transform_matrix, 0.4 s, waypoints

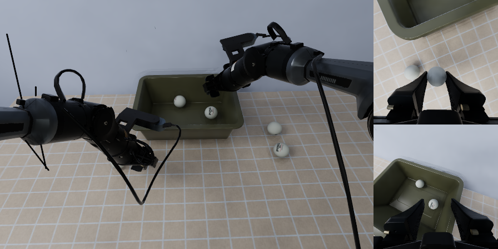R 535 -58 129, 61 27 -74, 41 -91 1, 65. L 335 155 58, 30 -13 -94, -38 -92 1, 39. Camera 15 23 519, 69 2 -72, 0 -100 -2
right matrix: 0.676 0.410 0.612 0.535 0.312 -0.912 0.267 -0.058 0.667 0.010 -0.745 0.129; gripper: 0.065
left matrix: 0.873 -0.383 0.302 0.335 -0.360 -0.924 -0.131 0.155 0.329 0.006 -0.944 0.058; gripper: 0.039

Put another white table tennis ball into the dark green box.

right matrix: 0.743 0.353 0.568 0.524 0.285 -0.936 0.209 -0.101 0.605 0.006 -0.796 0.125; gripper: 0.066
left matrix: 0.887 -0.345 0.307 0.366 -0.322 -0.939 -0.122 0.140 0.330 0.009 -0.944 0.122; gripper: 0.034
